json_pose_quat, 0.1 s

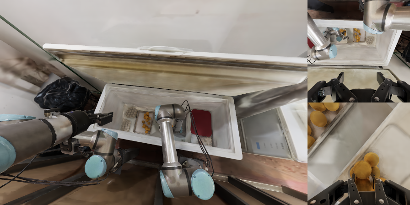R 357 -80 69, -8 -1 -100, 64 -77 -4, 42. L 263 201 1045, 49 -2 -87, 4 100 0, 87. Camera 172 -72 1448, 36 11 -92, 11 -99 -8
{"right": {"position": [0.357, -0.080, 0.069], "rotation": [0.009, -0.940, -0.338, 0.042], "gripper": 0.042}, "left": {"position": [0.263, 0.201, 1.045], "rotation": [0.254, 0.017, 0.967, -0.006], "gripper": 0.087}}

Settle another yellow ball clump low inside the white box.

{"right": {"position": [0.357, -0.080, 0.068], "gripper": 0.007}}
